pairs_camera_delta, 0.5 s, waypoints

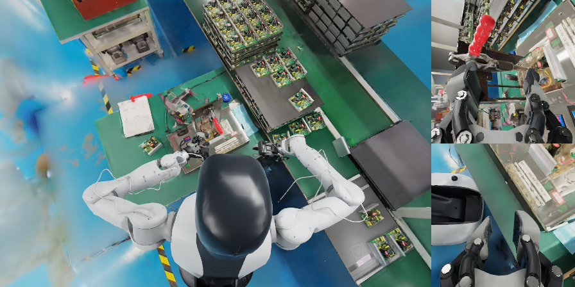R 228 50 1115, -81 17 56, 2 -95 31, 31. L -52 -27 1040, 70 -55 46, 14 73 66, 60. Camera 1299, 1 -31 -95

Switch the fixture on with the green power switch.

R: position x=+0 y=+0 z=+0 rotation rx=+0.0 ry=-0.1 rz=+0.0 grip=+1 | L: position x=-99 y=+95 z=+104 rotation rx=-28.2 ry=-7.9 rz=-17.8 grip=-1
